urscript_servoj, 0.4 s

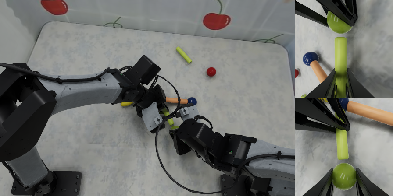R joints 63 70 21 -4 13 39, 162 -82 39, 47 41 -78, 39 -89 -23, 34. L joints -46 110 62 -16 28 108, 233 -43 38, -7 -61 -79, -36 75 -55, 16. Camera -11 2 696, 40 2 -92, 2 -100 -1
servoj([1.0937, 1.2288, 0.3591, -0.0638, 0.2338, 0.6798]) # right
rq_move(166) # right
servoj([-0.7963, 1.9169, 1.0835, -0.2855, 0.4936, 1.8801]) # left
rq_move(214) # left

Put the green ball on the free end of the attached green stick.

servoj([1.0929, 1.2288, 0.3550, -0.0632, 0.2416, 0.6798]) # right
rq_move(255) # right
servoj([-0.8049, 1.9210, 1.0918, -0.2961, 0.4881, 1.8832]) # left
rq_move(255) # left
